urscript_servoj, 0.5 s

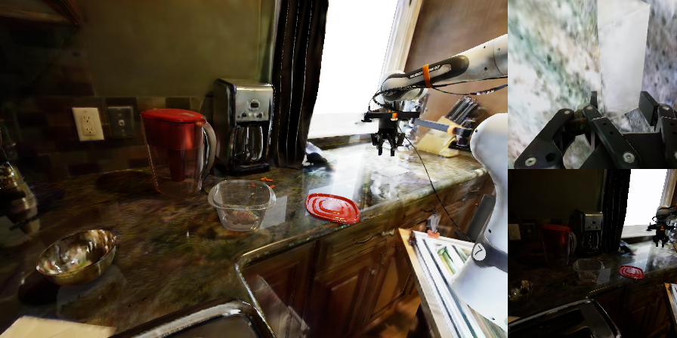R joints 54 -51 -113 -94 -49 100 -97, 604 138 77, -14 -16 -98, -64 -74 21, 53. Camera -506 374 366, 87 31 -37, 35 -94 4
servoj([0.9507, -0.8930, -1.9776, -1.6491, -0.8599, 1.7513, -1.6912])
rq_move(103)

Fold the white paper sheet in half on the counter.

servoj([0.6155, -0.8139, -1.7320, -1.7846, -0.8009, 1.8366, -1.8078])
rq_move(8)
